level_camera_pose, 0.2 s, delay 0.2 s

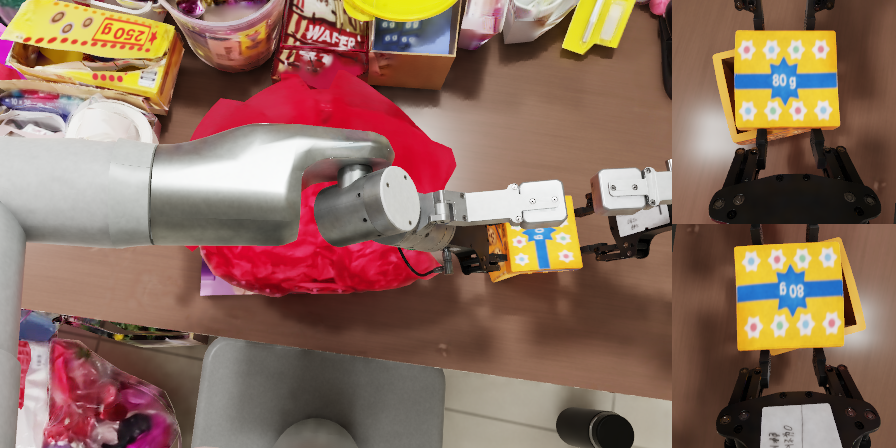R 321 761 173, -50 87 -4, -7 0 100, 39. L 206 764 162, 66 75 5, 8 0 -100, 38. Camera 865, 2 97 23, 100 -2 0
R580690293450587496493500600039 L551691290566575505508500400038

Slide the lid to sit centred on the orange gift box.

R579687294449586494489500599040 L552688290566574507511500401038
